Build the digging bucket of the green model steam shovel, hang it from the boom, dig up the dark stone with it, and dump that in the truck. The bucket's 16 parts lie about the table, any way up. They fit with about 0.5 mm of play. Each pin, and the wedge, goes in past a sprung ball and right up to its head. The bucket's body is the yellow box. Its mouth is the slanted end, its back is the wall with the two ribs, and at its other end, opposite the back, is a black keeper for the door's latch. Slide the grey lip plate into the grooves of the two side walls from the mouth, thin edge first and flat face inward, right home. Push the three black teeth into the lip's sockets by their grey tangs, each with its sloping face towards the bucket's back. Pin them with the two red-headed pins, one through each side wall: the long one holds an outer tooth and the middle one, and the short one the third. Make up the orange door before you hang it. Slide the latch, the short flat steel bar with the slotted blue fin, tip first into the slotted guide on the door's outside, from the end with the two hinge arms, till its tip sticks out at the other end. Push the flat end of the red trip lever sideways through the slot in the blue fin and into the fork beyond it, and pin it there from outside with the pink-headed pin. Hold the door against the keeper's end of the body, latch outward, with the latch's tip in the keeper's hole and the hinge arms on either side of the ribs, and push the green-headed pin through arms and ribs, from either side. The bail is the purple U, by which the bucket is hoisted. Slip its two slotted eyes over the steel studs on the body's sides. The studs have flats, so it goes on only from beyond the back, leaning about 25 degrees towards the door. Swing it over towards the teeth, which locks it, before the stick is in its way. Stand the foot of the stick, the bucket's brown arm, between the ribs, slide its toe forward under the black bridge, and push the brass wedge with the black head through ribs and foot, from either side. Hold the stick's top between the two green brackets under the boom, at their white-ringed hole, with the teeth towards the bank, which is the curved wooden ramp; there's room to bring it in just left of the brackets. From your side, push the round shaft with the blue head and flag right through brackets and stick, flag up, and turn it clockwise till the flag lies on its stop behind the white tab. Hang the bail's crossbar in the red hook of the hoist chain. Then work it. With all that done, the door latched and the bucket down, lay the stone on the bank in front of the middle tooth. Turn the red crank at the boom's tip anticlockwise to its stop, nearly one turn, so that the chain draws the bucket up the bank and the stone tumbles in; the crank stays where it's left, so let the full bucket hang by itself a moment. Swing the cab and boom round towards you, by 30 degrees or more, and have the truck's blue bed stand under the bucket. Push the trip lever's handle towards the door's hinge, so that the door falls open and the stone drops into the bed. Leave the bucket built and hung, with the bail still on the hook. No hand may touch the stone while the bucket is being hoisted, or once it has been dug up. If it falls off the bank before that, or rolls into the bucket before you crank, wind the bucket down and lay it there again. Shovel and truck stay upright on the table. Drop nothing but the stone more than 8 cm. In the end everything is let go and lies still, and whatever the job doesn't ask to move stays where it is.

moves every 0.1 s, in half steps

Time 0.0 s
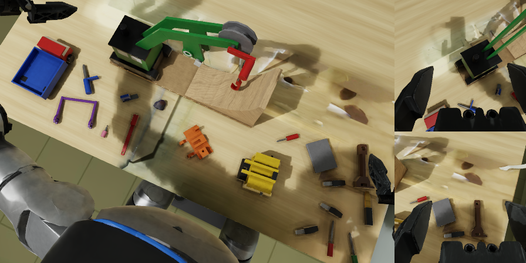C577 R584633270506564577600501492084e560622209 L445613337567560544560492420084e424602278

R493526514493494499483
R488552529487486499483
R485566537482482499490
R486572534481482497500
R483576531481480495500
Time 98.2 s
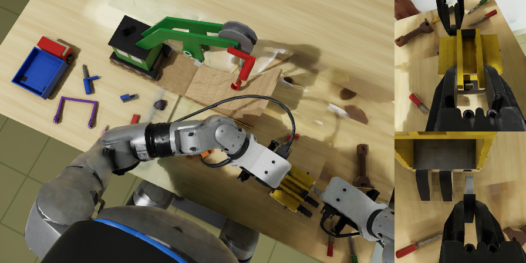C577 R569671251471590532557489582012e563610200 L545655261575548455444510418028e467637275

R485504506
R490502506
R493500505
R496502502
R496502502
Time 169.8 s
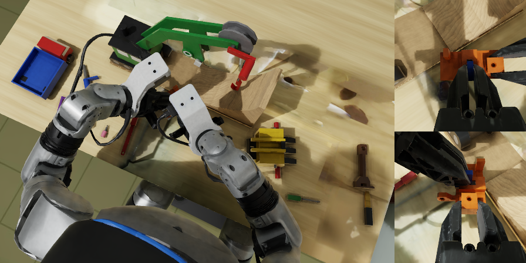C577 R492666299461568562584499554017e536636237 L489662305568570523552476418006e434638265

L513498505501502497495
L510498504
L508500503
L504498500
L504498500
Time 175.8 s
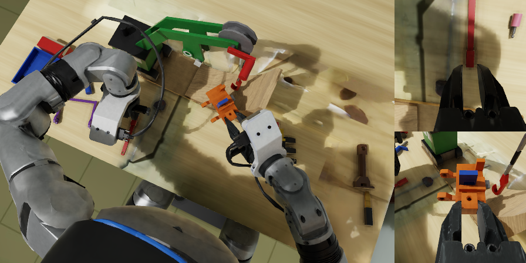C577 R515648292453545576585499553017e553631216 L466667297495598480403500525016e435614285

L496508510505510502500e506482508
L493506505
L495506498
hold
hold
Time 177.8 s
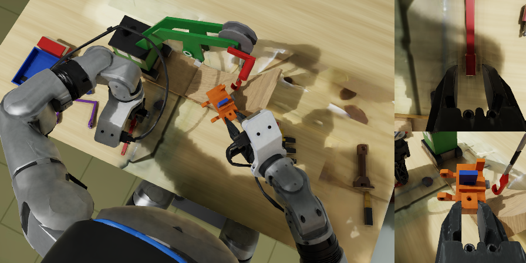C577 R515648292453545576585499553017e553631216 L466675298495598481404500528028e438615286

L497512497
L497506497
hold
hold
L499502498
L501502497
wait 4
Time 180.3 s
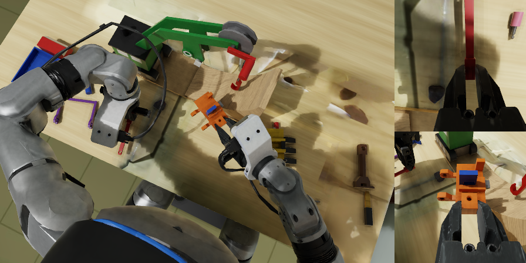C577 R510652289445546570579499562017e553632216 L465670297494598481403498523011e434611285

R444542476499470498490 L497474477498472496490
R450538480500472500490 L496478480499472498490
R452546479500474500490 L500478480499472498490
R452552479500474500490 L498478479499470498490
R453552481500474500490 L494480481499470498490
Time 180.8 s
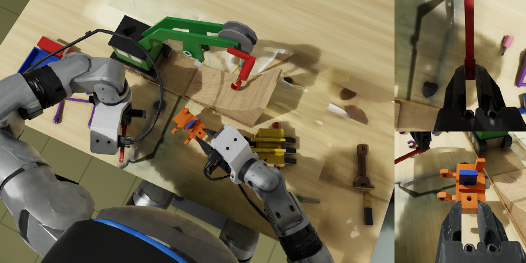C577 R500662284433546558566500575017e550634217 L462666293497598480400498502011e428607282

R454558478499474498490 L499480481498470496490
R453562476499474498490 L499480481498468496490e480468482
R457558479499476498490 L498482484499470498490e482468484
R472534486500484500490 L497486482499466498490
R486512493500490500490 L496490480497462499490
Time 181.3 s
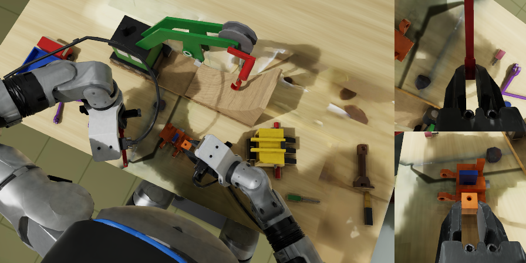C577 R493673281426547548555501584017e546637220 L461662290503598481402499479011e424601278

R492500497 L496490491497456499490
R493498499 L498494496497454499490
R493498499 L500498506499454498490
R490496498 L501502513500454500490
R490496498 L504508524500454500490
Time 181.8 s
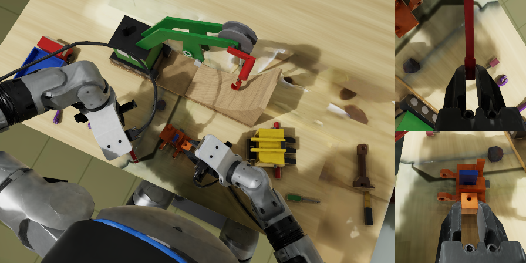C577 R493674280426548547554501584017e546637220 L461661291510598483414499449011e422599275

R493496499 L504514531498452501490
R493496499 L505518537497452499490
R493496499 L504520540500450500490
R491496499 L504520540500452500490
R491496499 L504518535500456500490
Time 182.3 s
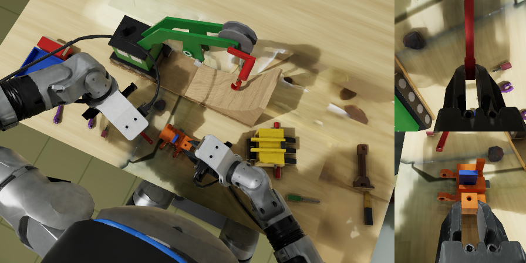C577 R493674280426548547554501584017e546637220 L462665298516598486435499424011e424602277

R493496499 L503512527500468500490
R493496499 L506506515501480502490
R493496499 L512504504500488500490
R491496499 L517502499502492499490
R491496499 L518500497502494499490
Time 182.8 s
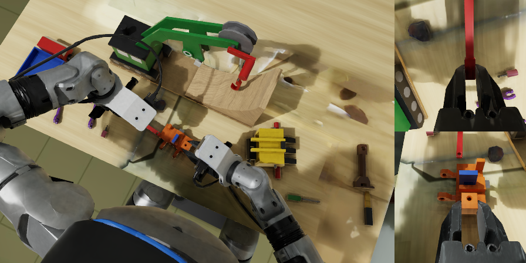C577 R493674280426548547554501584017e546637220 L464667299516598488446498416011e425604279

R493496499 L518498497502494499490
R493496499 L519498499
R493496499 L515498500
R493496499 L509496501
R493496499 L503496503
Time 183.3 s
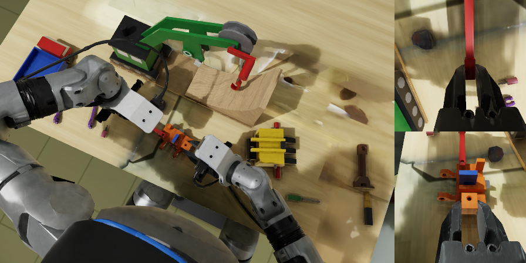C577 R493674280426548547554501584017e546637220 L466668298516598488448498415011e426605280

R491496499 L503496503
R491496499 L502496506
R493496499 L502496506
R493496499 L502496506
R493496499 L502496506
R491496499 L502496506
R491496499 L502496504
R493496499
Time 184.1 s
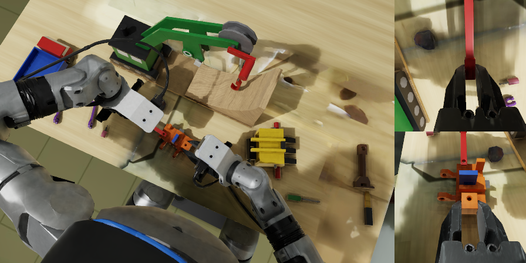C577 R493674280426548547554501584017e546637220 L467667299517598489448499415011e426605280

R493496499
R493496499
R493496499
R493496499
R491496499
R491496499
R493496499
R493496499
R493496499
R493496499
R493496499
R491496499
R491496499
R493498499
R495498498
R495498498 L508502499
R496498500 L514504498
R495496498 L514504496
R495498498 L512506497501502502490
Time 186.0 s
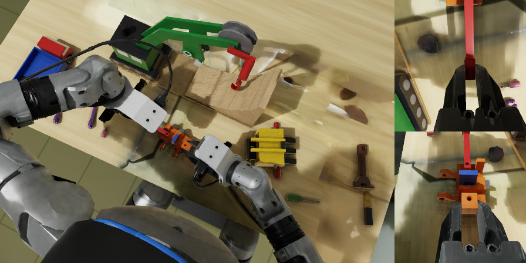C577 R493673280426548547554500584017e546637220 L468667299517598489448499414011e427605280

R495496498 L514506496
R493498499 L512506497
R493498499 L507504495
R495498498 L507502495
R496498500 L510502494
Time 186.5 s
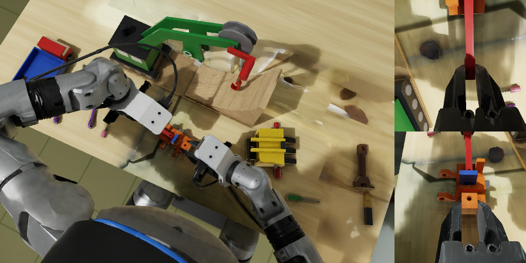C577 R493673280426548547554500584017e546637220 L471668298517598489448499415011e428606281

R496498500 L512504493
R496498500 L507504495
R496498500 L503502497
R496498500
R496498500
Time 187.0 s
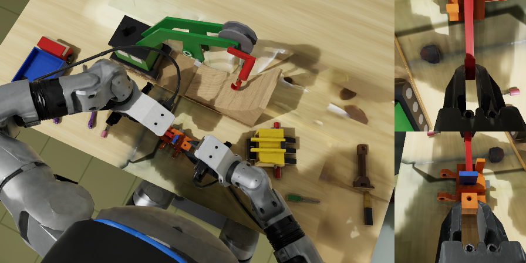C577 R493673280426548547554500584017e546637220 L472668297517598489448499414011e428607282

R496498500
R497498499
hold
R497498499
R496498500
R496498500
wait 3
L505500496499500503490
L510500494
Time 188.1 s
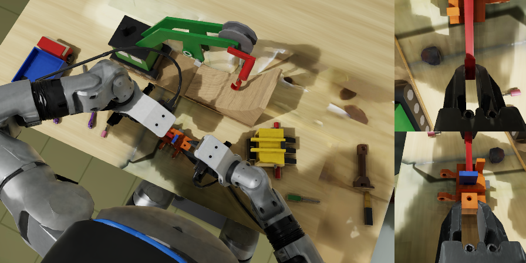C577 R493673280425548547553500585017e546637220 L473668297516598489447499415011e429607282

L510500494
L508502492
L508502492
L508500492
L508500494
